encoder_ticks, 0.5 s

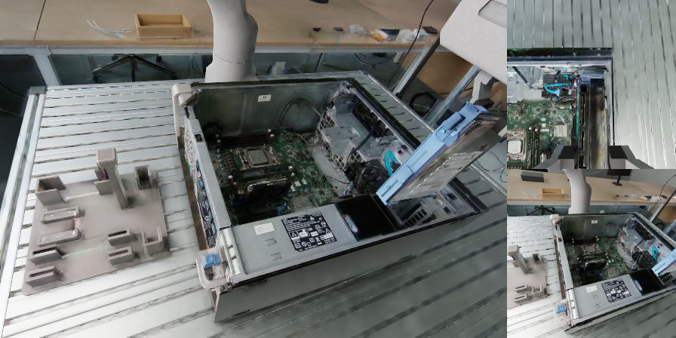R joints 55 -1 -11 -119 6 120 -37, 384 392 349, -5 9 -99, 84 54 0, 21. Camera 678 170 478, -67 -4 -74, -24 96 16
2670,2042,1928,690,2119,3414,1629,21

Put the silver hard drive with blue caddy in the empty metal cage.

2697,2073,1959,730,2100,3409,1703,0
